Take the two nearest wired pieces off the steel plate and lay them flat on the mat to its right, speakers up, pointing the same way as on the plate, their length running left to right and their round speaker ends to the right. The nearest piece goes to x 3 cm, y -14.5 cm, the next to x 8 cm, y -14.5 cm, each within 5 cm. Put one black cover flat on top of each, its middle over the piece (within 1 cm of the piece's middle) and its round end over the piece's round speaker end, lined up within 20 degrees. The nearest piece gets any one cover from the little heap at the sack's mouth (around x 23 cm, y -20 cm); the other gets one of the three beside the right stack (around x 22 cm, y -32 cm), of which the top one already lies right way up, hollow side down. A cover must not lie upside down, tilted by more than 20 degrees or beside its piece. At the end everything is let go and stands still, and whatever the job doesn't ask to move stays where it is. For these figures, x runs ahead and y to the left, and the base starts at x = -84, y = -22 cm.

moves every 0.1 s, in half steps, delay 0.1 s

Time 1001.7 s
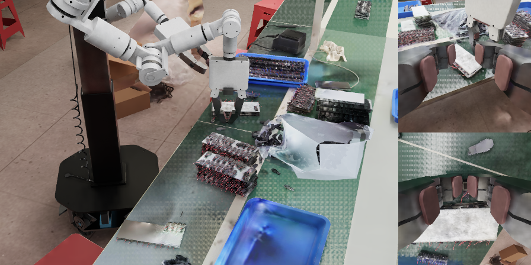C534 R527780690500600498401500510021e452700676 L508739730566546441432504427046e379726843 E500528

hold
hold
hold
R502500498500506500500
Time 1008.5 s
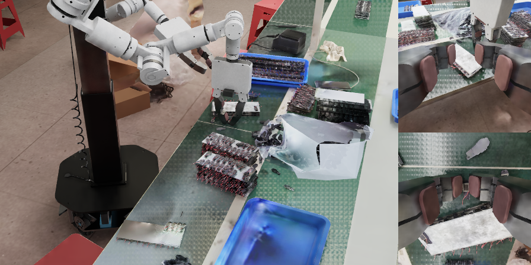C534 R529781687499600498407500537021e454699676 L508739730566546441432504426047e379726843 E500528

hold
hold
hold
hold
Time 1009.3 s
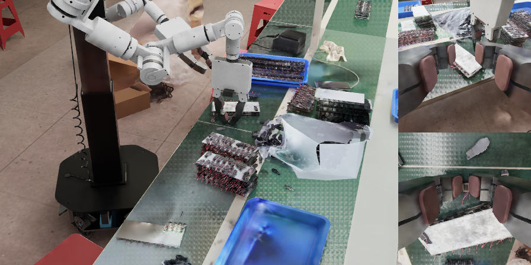C534 R529781687499600498407500537021e454699676 L508739730566546441432504426048e379726843 E500528

hold
hold
hold
hold
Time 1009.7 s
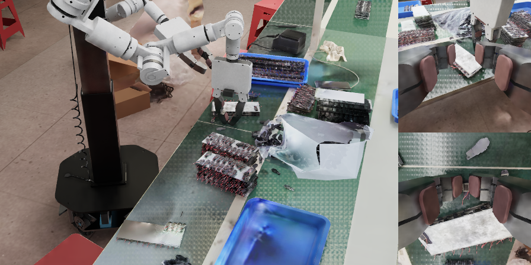C534 R529781687499600498407500537021e454699676 L508739730566546441432504426048e379726843 E500528

hold
hold
hold
hold
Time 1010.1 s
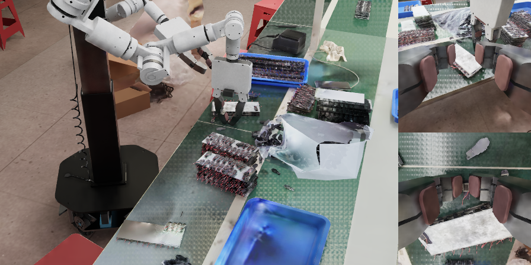C534 R529781687499600498407500537021e454699676 L508739730566546441432504426047e379726843 E500528

hold
hold
hold
hold
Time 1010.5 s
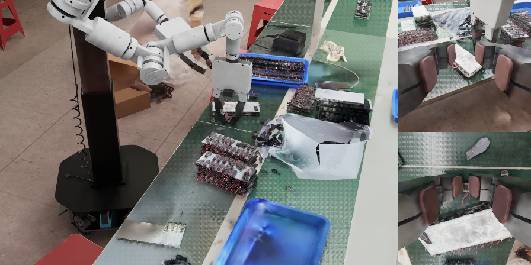C534 R529781687499600498407500537021e454699676 L508739730566546441432504426047e379726843 E500528

hold
hold
hold
hold
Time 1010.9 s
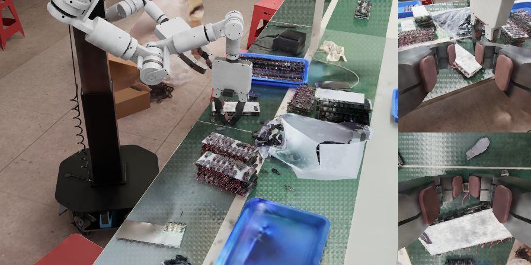C534 R529781687499600498407500537021e454699676 L508739730566546441432504426047e379726843 E500528

hold
hold
hold
hold
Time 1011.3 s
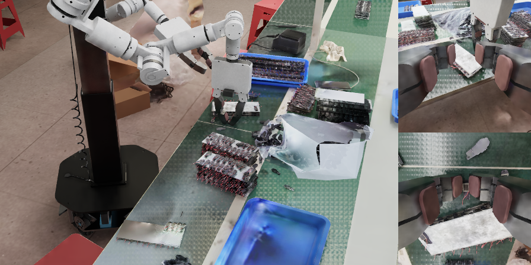C534 R529781687499600498407500537021e454699676 L508739730566546441432504426047e379726843 E500528

hold
hold
hold
hold
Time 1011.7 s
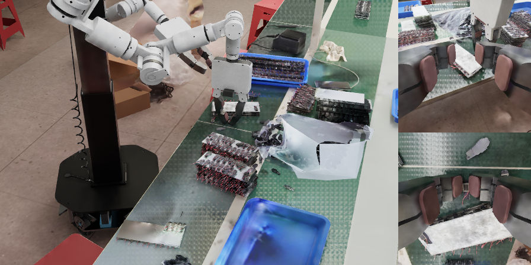C534 R529781687499600498407500537021e454699676 L508739730566546441432504426046e379726843 E500528

hold
hold
hold
hold
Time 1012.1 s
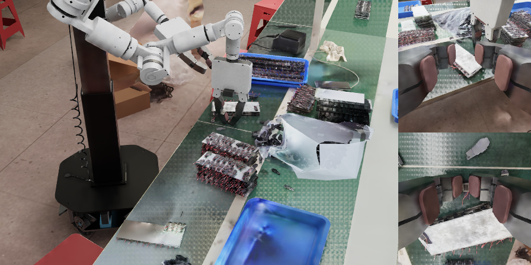C534 R529781687499600498407500537021e454699676 L508739730566546441432504426046e379726843 E500528

hold
hold
hold
hold
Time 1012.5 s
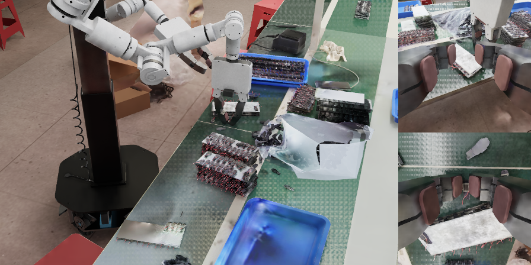C534 R529781687499600498407500537021e454699676 L508739730566546441432504426046e379726843 E500528

hold
hold
hold
hold
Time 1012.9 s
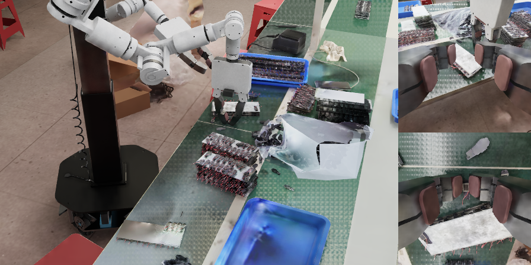C534 R529781687499600498407500537021e454699676 L508739730566546441432504426045e379726843 E500528

hold
hold
hold
hold
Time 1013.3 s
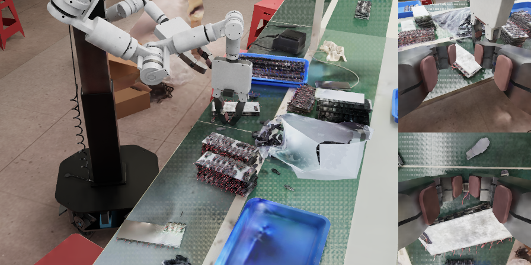C534 R529781687499600498407500537021e454699676 L508739730566546441432504426045e379726843 E500528

hold
hold
hold
hold
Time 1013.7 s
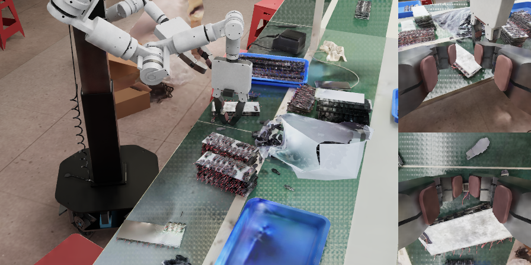C534 R529781687499600498407500537021e454699676 L508739730566546441432504426045e379726843 E500528

hold
hold
hold
hold
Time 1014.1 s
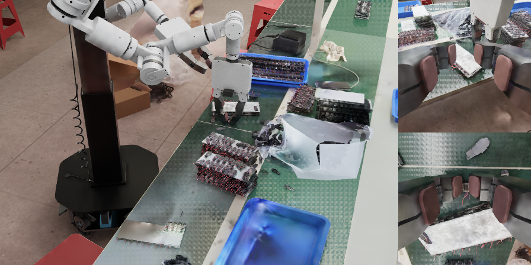C534 R529781687499600498407500537021e454699676 L508739730566546441432504426045e379726843 E500528

hold
hold
hold
hold
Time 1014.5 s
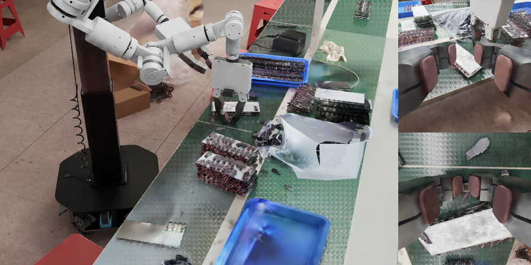C534 R529781687499600498407500537021e454699676 L508739730566546441432504426045e379726843 E500528

hold
hold
hold
hold
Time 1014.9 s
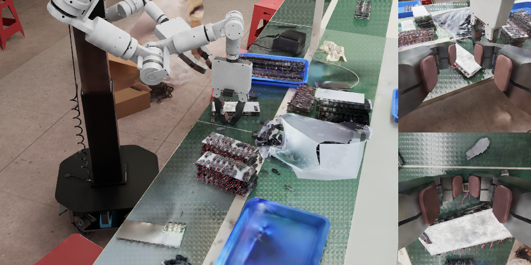C534 R529781687499600498407500537021e454699676 L508739730566546441432504426046e379726843 E500528

hold
hold
hold
hold
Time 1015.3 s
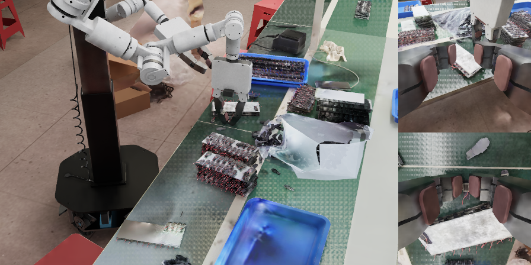C534 R529781687499600498407500537021e454699676 L508739730566546441432504426046e379726843 E500528

hold
hold
hold
hold
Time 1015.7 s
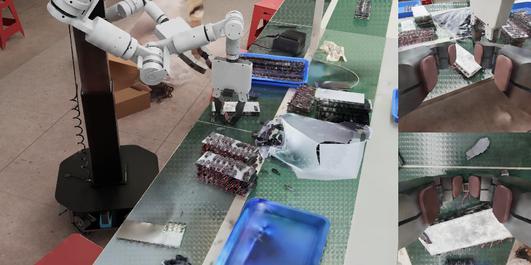C534 R529781687499600498407500537021e454699676 L508739730566546441432504426046e379726843 E500528

hold
hold
hold
hold
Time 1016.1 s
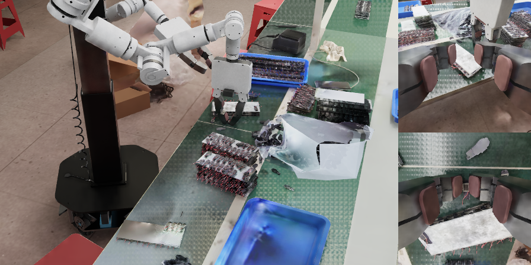C534 R529781687499600498407500537021e454699676 L508739730566546441432504426046e379726843 E500528

hold
hold
hold
hold
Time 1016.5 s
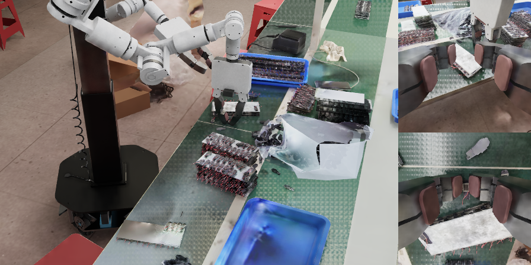C534 R529781687499600498407500537021e454699676 L508739730566546441432504426047e379726843 E500528

hold
hold
hold
R500496502
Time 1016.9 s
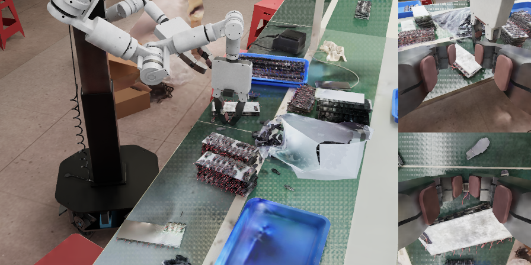C534 R529781687499600498407500537021e454699676 L508739730566546441432504426047e379726843 E500528

R498492502
R498486502500500500511
R498482502500500500511
R500476500494488501500
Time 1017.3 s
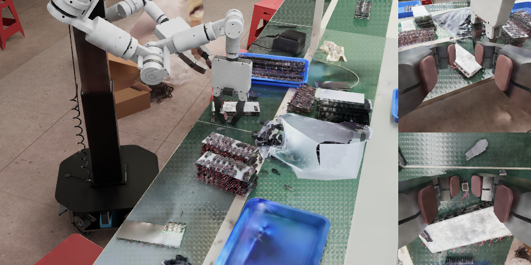C534 R528779687499600498407500538031e455698676 L508739730566546441432504426047e379726843 E500528

R500472498488478502500
R500482500492486503500
R498488500490482503500
R496488498484472502500
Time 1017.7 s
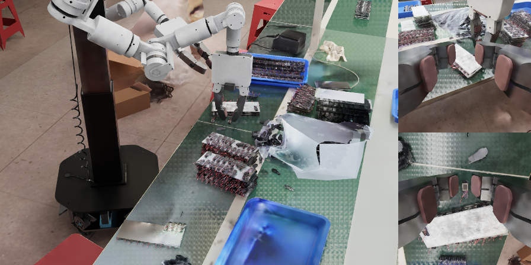C534 R528775686498600491404500526032e457696678 L508739730566546441432504427048e379726843 E500528

R498488498482470502500
R496488498482470502500
R494488497482468502500
R494490499480468499500
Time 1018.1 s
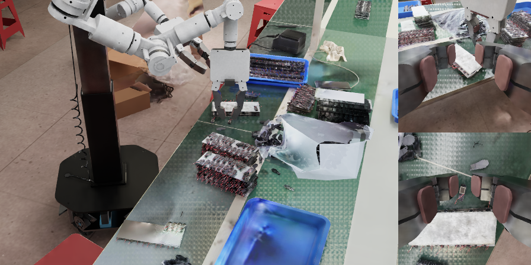C534 R527773685500597477400501504032e457695681 L508739730566546441432504427048e379726843 E500528

R494492497480468497500
R494492497482468498500e480522497
R492494497482468496500e479526491
R493494493481468494500
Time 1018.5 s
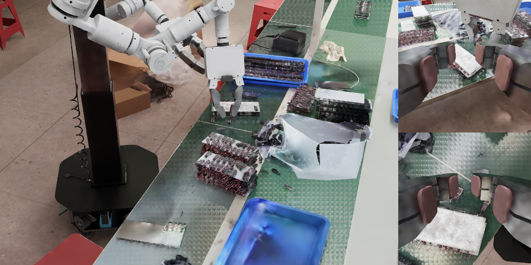C534 R527770685509593465402502479032e453698682 L508739730566546441432504427048e379726843 E500528

R491496493481470493500
R491496495483470494500
R489496494483468492500
R489496493483468492500
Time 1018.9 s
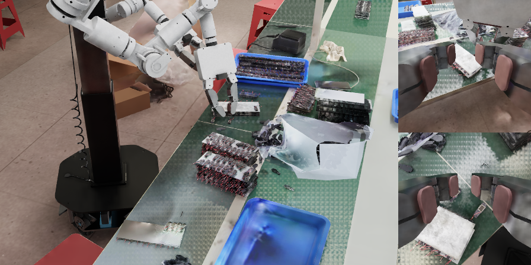C534 R525769684523587457410502457032e446706680 L508739730566546441432504426048e379726843 E500528

R489498493485468490500e463540455
R489498493485468488500e463538447
R489500489483468488500
R489502491485470488500
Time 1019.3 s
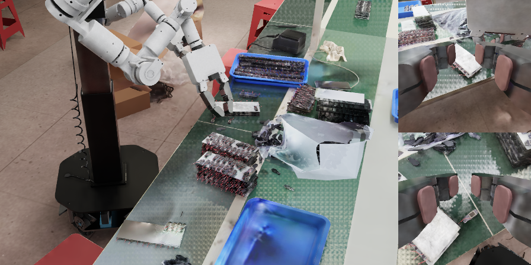C534 R523768683541579455423503436032e437714670 L508739730566546441432504426047e379726843 E500528

R487502490487470488500
R487502490488468486500
R489504489488468484500
R487504488488468484500
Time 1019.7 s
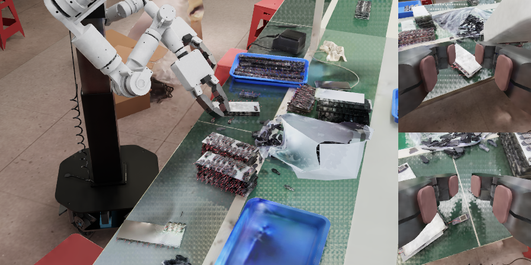C534 R522768682559570459440504420032e427721656 L508739730566546441432504426047e379726843 E500528

R487504488490468485500
R487506488490468485500
R488506486490470483500
R488508486492470483500
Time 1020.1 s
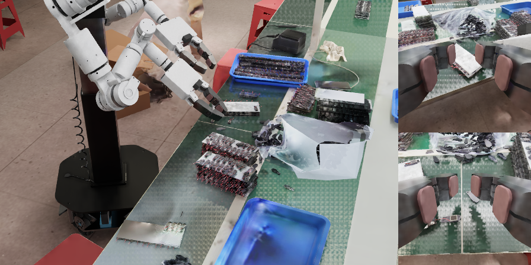C534 R520768681576558471461504408032e412723638 L508739730566546441432504426047e379726843 E500528

R488508486494468483505
R475520479496470487505e241474478
R469528472496472487500
R479522477496472485500e457446382
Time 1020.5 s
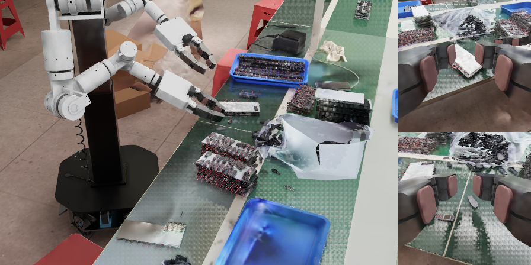C534 R519768679588546489485504401037e373721626 L508739730566546441432504427046e379726843 E500528

R490514487496470483500e489444378
R493512489496470483500
R493512489497482490500
R495510489499484492500
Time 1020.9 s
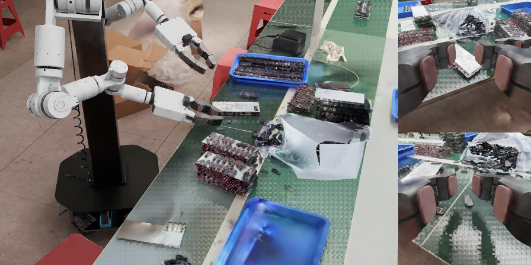C534 R518769677594534506505504400037e367710606 L508739730566546441432504427046e379726843 E500528

R496508498502478488500
R495510493499478490500e484472470
R495510495499488494500e485486490
R497508492499496496500
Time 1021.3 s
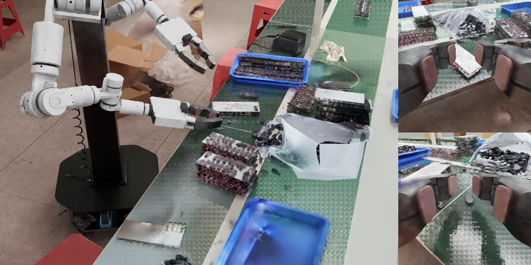C534 R517771677594527520519504402037e365705599 L508739730566546441432504427046e379726843 E500528

R501506496498496498500
R500506500500494498500
R500504498
R498506498500496498500e496498501
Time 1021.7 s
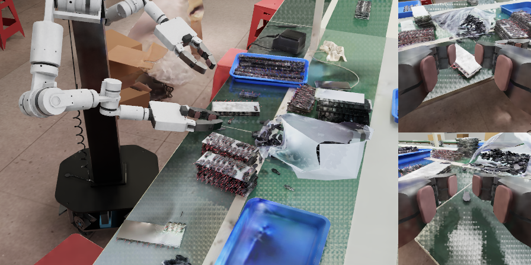C534 R517772676594525522522504403037e365704598 L508739730566546441432504427045e379726843 E500528

R500504500500496498500
R498508498498496498500
R500506498500496498500
R500506500500496498500
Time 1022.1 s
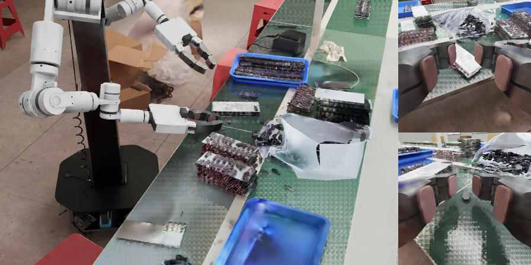C534 R517773676594524525525503403037e365704597 L508739730566546441432504427045e379726843 E500528

R500504498500496498500
R498506500500496498500
R500502498
hold
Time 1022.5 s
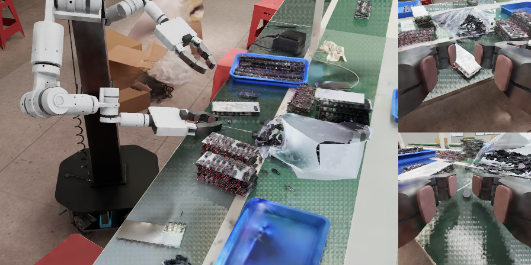C534 R517774676593522528528504404037e367703596 L508739730566546441432504427045e379726843 E500528

hold
hold
hold
hold
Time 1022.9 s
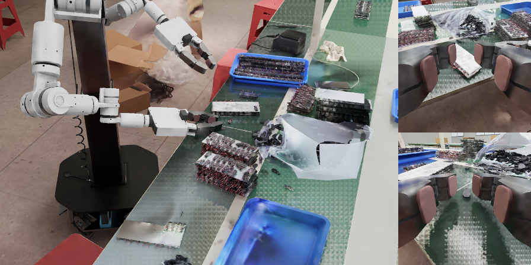C534 R517774676593522528528503404037e367703596 L508739730566546441432504427045e379726843 E500528

hold
hold
hold
hold
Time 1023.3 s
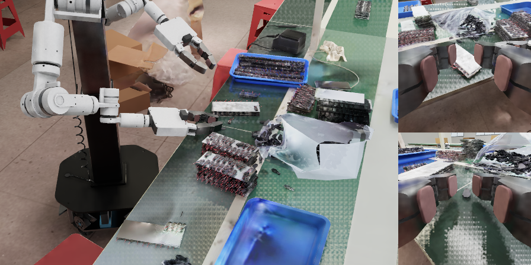C534 R517774676593522528528503404037e367703596 L508739730566546441432504427045e379726843 E500528

hold
hold
hold
hold
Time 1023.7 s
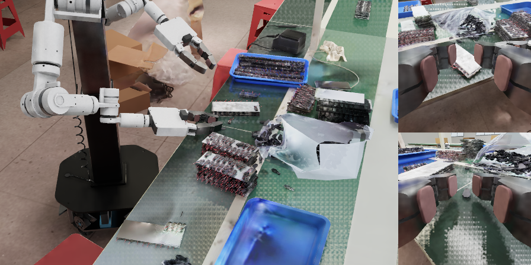C534 R517774676593522528528503404037e367703596 L508739730566546441432504427046e379726843 E500528

hold
hold
hold
hold
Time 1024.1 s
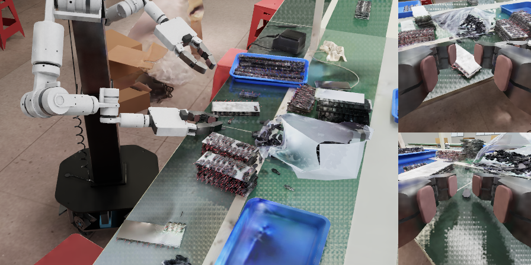C534 R517774676593522528528503404037e367703596 L508739730566546441432504427046e379726843 E500528

hold
hold
hold
hold
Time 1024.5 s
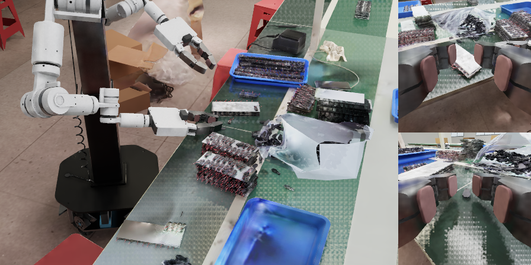C534 R517774676593522528528503404037e367703596 L508739730566546441432504427045e379726843 E500528

hold
hold
hold
hold
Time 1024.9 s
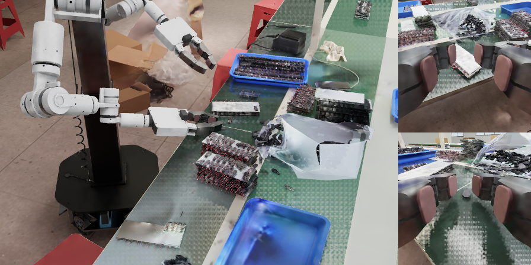C534 R517774676593522528528503404037e367703596 L508739730566546441432504427046e379726843 E500528

hold
hold
hold
hold
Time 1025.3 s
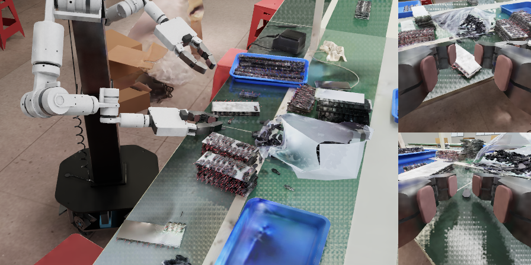C534 R517774676593522528528503404037e367703596 L508739730566546441432504427047e379726843 E500528

hold
hold
hold
hold
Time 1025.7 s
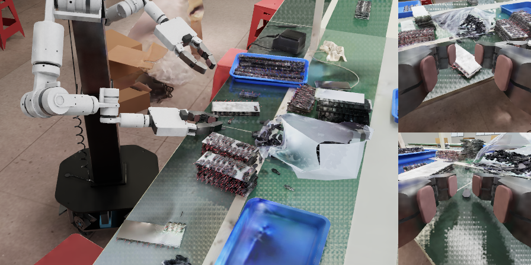C534 R517774676593522528528503404037e367703596 L508739730566546441432504427047e379726843 E500528

hold
hold
hold
hold
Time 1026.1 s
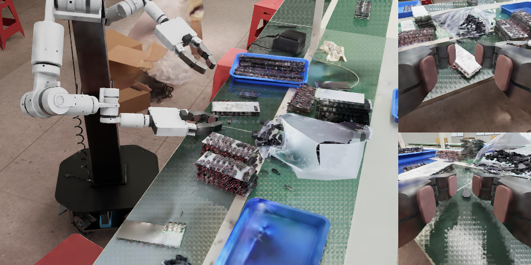C534 R517774676593522528528503404037e367703596 L508739730566546441432504427047e379726843 E500528

hold
hold
hold
hold
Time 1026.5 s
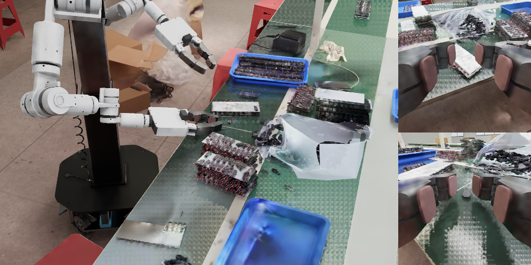C534 R517774676593522528528503404037e367703596 L508739730566546441432504427048e379726843 E500528

hold
hold
hold
hold
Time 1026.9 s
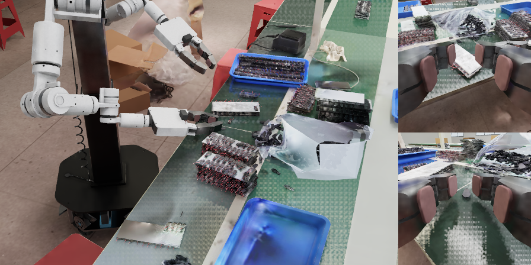C534 R517774676593522528528503404037e367703596 L508739730566546441432504427048e379726843 E500528

hold
hold
hold
hold
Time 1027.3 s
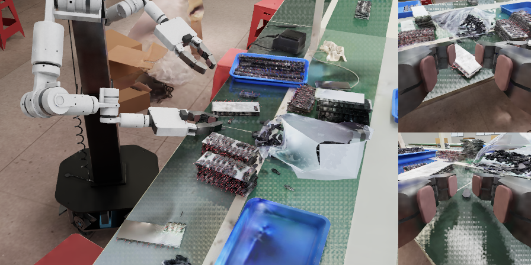C534 R517774676593522528528503404037e367703596 L508739730566546441432504427048e379726843 E500528

hold
hold
hold
hold
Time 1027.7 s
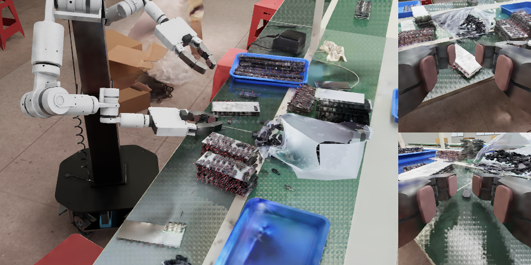C534 R517774676593522528528503404037e367703596 L508739730566546441432504427047e379726843 E500528

hold
hold
hold
hold
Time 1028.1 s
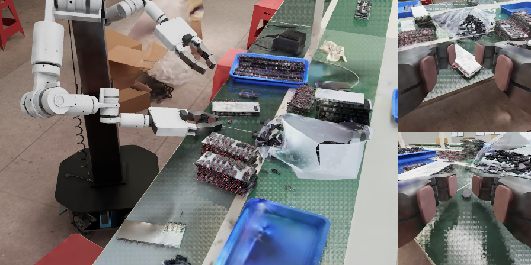C534 R517774676593522528528503404037e367703596 L508739730566546441432504427047e379726843 E500528

hold
hold
hold
hold
